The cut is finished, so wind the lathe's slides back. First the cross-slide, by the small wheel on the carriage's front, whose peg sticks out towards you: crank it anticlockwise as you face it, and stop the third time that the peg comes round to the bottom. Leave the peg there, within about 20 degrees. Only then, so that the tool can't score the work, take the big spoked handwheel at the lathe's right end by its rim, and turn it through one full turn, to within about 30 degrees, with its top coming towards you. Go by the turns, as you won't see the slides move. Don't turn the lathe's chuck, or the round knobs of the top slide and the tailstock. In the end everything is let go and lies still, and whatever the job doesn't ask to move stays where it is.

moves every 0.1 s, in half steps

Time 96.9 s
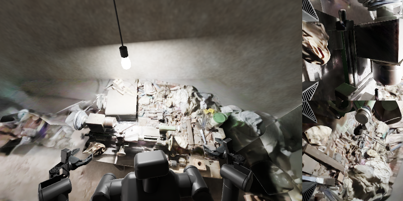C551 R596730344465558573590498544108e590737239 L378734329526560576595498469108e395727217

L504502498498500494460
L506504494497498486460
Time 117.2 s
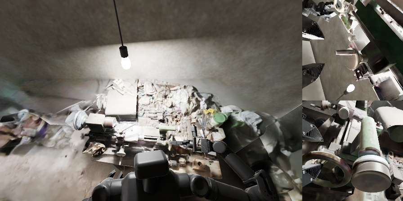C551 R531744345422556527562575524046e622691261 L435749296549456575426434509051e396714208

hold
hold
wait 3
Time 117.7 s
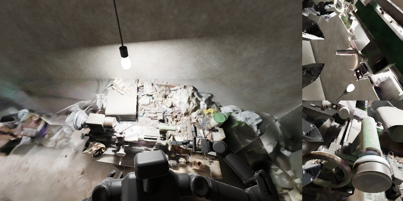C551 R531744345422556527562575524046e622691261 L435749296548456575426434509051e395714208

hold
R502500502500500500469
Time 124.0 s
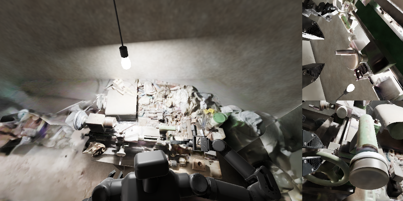C551 R531744346422557526562576520017e623686263 L435749297548456575426434509051e395714208

R500502494508498500500
R499504490516494499500
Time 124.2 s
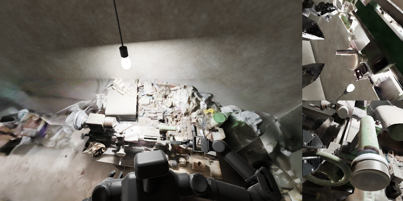C551 R531744345422556527562574525018e623686262 L435749297548456575426434509051e395714208

R497508482530490498500
R497514478542488498500
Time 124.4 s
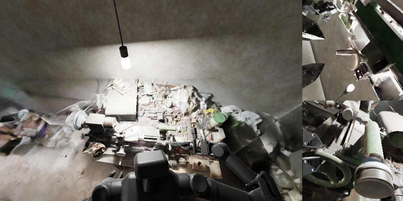C551 R531745344421553531561570537018e621687256 L435749297548456575426434509051e395714208

R497518474548488496500
R497522474548488492507
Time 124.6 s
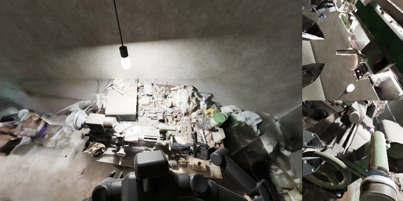C551 R530747342420549536560559553019e619689247 L435749297548456575426434509051e395714208

R497526478548488490500
R497528480548490490500
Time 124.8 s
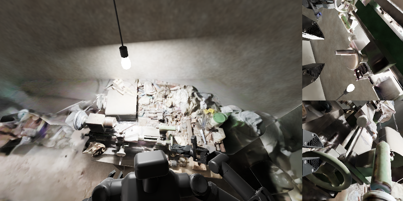C551 R530749340420545541559545567019e616691240 L435749297548456575426434509051e395714208

R497530484548492490500
R497532486547494488500
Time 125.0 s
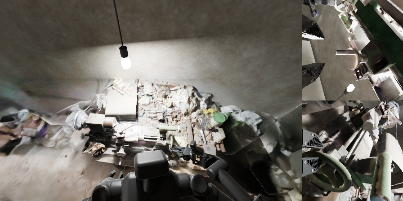C551 R530752338421541546559528576019e612694234 L435749297548456575426434509051e395714208

R497534490547496486500
R498536494545496484500
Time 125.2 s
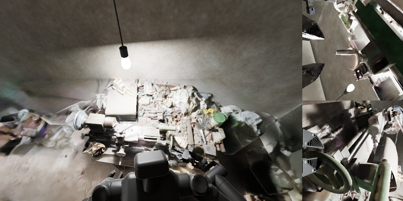C551 R529755338423537551558509581019e610696230 L435749297548456575426434509051e395714208

R498536498545496480500e475546477
R500536502547496478500e473552481
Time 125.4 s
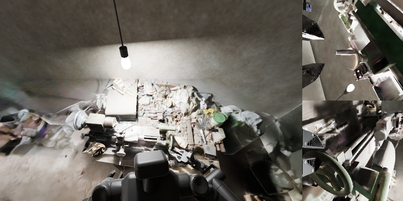C551 R529758338425534556556489582019e607701229 L435749297548456575426434509051e395714208

R500534508547496476500
R499532512547496474500
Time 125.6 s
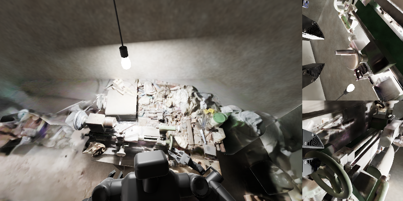C551 R529762338427531561553469579019e605705228 L435749297548456575426434509051e395714208

R499530516547498470500
R499528520548498468500
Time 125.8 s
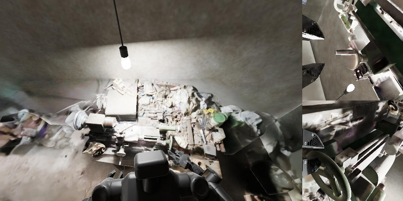C551 R529765340430528566547449572019e604710228 L435749297548456575426434509051e395714208

R499524522550498465500
R499520524550498463500
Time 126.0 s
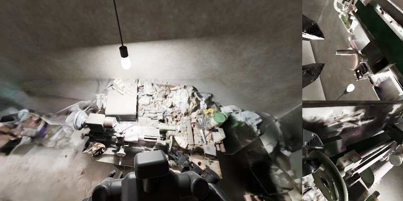C551 R530767342433525570538430561020e601714228 L435749297548456575426434509051e395714208

R499514518537500472500
R499508514523500481500e476528493
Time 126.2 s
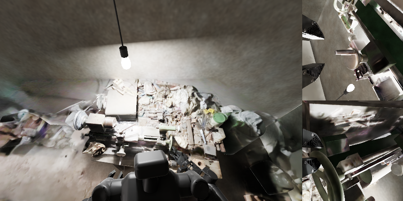C551 R530768344435523573531420552020e599717228 L435749297548456575426434509051e395714208

R498504506512500491500e484516495
R498500502
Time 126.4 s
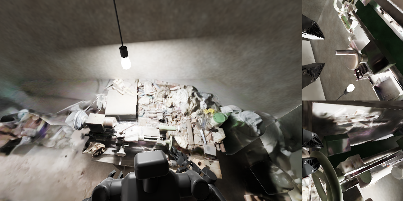C551 R530769345436522574529418549020e598719227 L435749297548456575426434509051e395714208

hold
hold
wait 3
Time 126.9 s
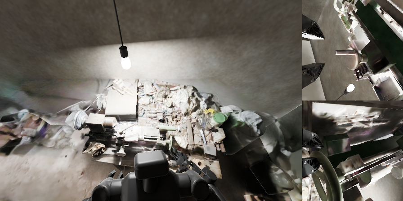C551 R530769345436522574529418549020e598719227 L435749297548456575426434509051e395714208

R500500500500500500527
R502500500500500500527
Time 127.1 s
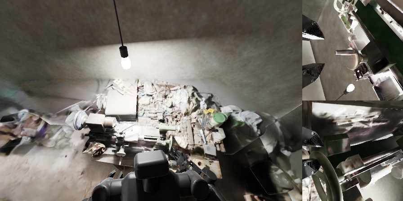C551 R530769345436522574529418549032e598719227 L435749297548456575426434509051e395714208

R514500491490500508520
R525502483479500517507
